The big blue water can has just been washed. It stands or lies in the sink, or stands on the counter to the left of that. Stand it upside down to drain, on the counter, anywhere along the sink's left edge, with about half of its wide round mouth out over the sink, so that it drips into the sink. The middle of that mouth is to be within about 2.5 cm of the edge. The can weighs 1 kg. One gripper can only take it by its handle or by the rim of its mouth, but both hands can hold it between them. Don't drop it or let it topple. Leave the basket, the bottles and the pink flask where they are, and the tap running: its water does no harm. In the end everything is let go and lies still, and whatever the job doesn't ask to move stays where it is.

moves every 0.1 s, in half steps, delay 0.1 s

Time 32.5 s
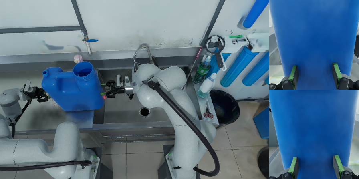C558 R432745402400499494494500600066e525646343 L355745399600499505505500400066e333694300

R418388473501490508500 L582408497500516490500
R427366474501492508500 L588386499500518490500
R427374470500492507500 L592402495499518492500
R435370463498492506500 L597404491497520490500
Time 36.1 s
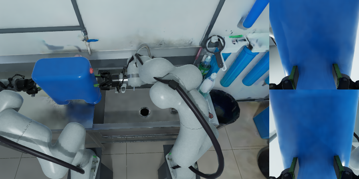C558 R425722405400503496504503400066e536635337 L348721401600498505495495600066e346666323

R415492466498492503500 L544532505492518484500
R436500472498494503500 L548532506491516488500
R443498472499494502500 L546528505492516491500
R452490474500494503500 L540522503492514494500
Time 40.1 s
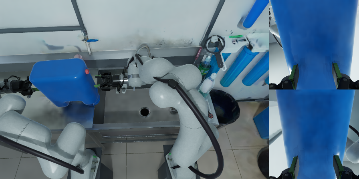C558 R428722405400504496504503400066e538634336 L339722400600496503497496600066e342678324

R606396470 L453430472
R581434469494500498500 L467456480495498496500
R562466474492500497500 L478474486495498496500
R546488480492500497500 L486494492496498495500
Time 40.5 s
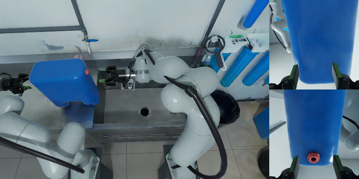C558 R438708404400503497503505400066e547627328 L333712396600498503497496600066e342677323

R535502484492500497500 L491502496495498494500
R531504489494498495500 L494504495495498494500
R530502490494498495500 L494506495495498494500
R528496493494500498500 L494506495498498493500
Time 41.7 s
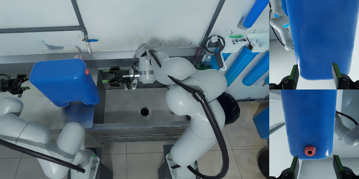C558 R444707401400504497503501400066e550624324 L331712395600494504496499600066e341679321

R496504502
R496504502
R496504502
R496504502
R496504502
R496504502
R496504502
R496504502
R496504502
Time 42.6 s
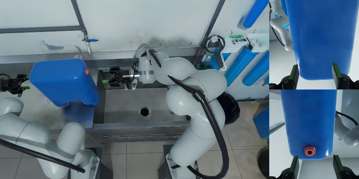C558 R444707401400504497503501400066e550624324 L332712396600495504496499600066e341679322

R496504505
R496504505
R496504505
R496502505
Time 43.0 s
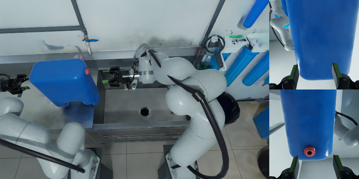C558 R444707401400504497503501400066e550624324 L331712396600495504496499600066e341679322

R496500505
R496498505
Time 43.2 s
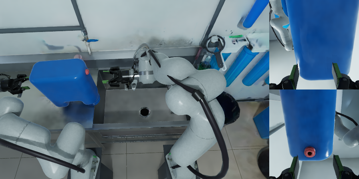C558 R444707401400505497503501400066e550624324 L331712396600495504496499600066e341679322

done
